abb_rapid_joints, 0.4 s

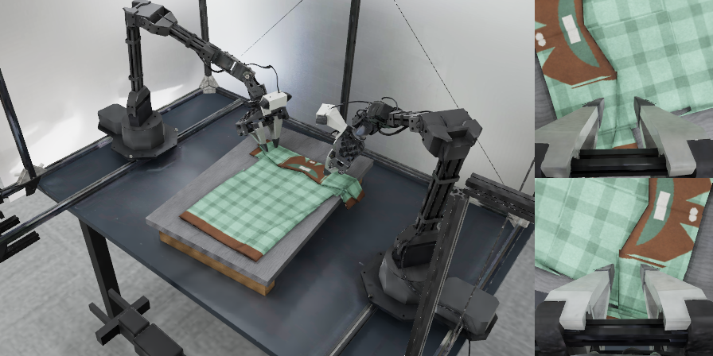R joints -38 -7 36 32 48 -74, 135 -141 143, -17 46 -87, 94 33 -1, 25. L joints 23 5 21 -23 44 52, 117 46 143, -11 -47 -88, -97 25 -1, 29. Camera -827 -729 989, 60 50 -62, 64 -77 0
T_ROB_R: MoveAbsJ [-38.3,-7.5,35.6,31.7,48.0,-73.8], vmax, fine, tool0;
T_ROB_R: g_MoveTo 24.9;
T_ROB_L: MoveAbsJ [22.8,4.7,20.6,-23.2,43.7,52.4], vmax, fine, tool0;
T_ROB_L: g_MoveTo 28.9;

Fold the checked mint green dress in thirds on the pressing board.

T_ROB_R: MoveAbsJ [-36.6,-6.7,34.8,31.2,47.5,-72.4], vmax, fine, tool0;
T_ROB_R: g_MoveTo 26.0;
T_ROB_L: g_MoveTo 27.9;
